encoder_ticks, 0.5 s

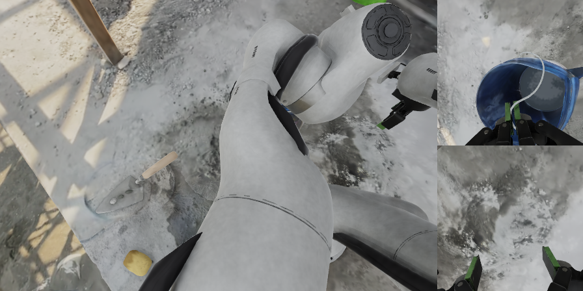R joints -56 -26 -25 -153 -13 129 -70, 65 -632 217, 0 -1 -100, 1 -100 1, 87. L joints -41 19 -27 -93 31 138 6, 354 -433 375, 39 -37 -85, -92 -11 -37, 6. Camera 199 3 876, 25 -24 -94, -69 -73 0
1408,1757,1767,304,1899,3520,1257,87,1576,2267,1736,988,2396,3613,2120,6

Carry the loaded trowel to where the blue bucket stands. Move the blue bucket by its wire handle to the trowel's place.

1410,1758,1766,304,1897,3520,1259,88,1558,2303,1740,1035,2414,3600,2119,0
